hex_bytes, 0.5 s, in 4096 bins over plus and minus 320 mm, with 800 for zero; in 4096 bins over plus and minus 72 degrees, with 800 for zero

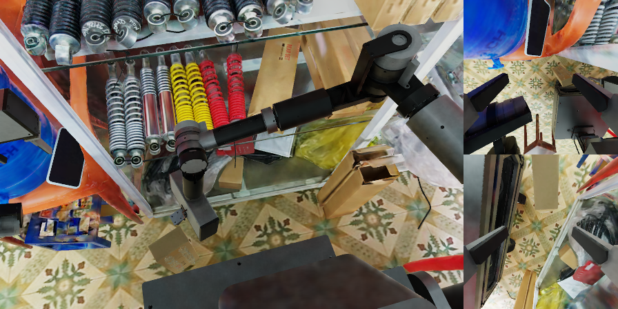R -101 784 199, -11 99 -12, -52 5 85, 82. L -416 542 277, 3 100 3, 97 -3 23, 82. Camera 1210, 0 89 45, 100 0 0

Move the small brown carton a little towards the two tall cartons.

9928398F07CF8B07A7007800800800800800800006
